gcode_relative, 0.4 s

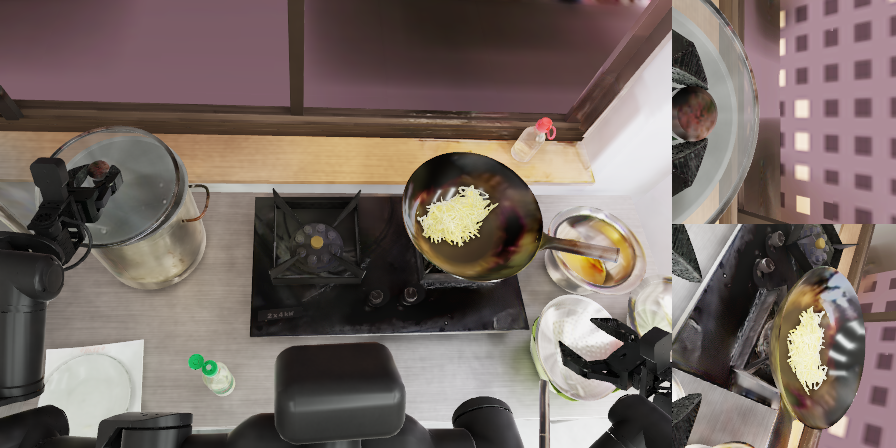R 269 -551 332, 71 39 -58, 49 -87 1, 95. L 606 473 434, 90 -1 -43, -1 -100 0, 46. Camera 0 37 1347, 46 -7 -89, -3 -100 7

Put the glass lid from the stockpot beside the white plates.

T2 G91 G1 X-3.7 Y-3.8 Z-0.3 A-1.0 B-1.4 C-0.8 S1.1
